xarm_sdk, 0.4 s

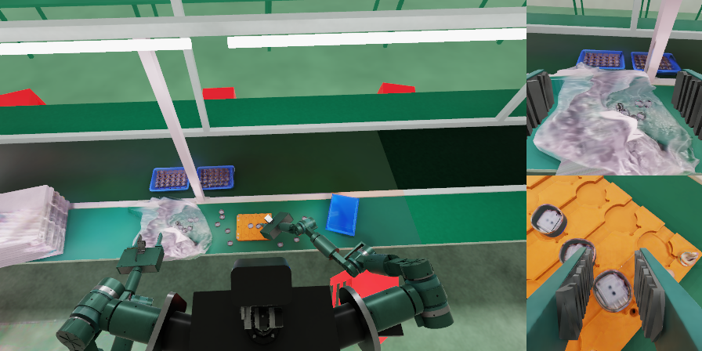R 518 -32 41, 48 45 -75, 69 -73 1, 27. L 363 461 284, 93 -1 -36, 1 -100 4, 80. Camera -137 1 1440, 56 -2 -82, -5 -100 -1
right.set_servo_cartesian([517.7, -31.6, 40.8, 179.6, -41.4, 43.7])
right.set_gripper_position(289)
left.set_servo_cartesian([362.5, 461.2, 284.2, 173.0, -68.9, 6.8])
left.set_gripper_position(850)

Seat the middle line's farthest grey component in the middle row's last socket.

right.set_servo_cartesian([518.1, -29.7, 35.4, 179.8, -40.9, 43.1])
right.set_gripper_position(0)
left.set_servo_cartesian([362.5, 461.2, 284.2, 173.1, -68.9, 6.7])
left.set_gripper_position(842)
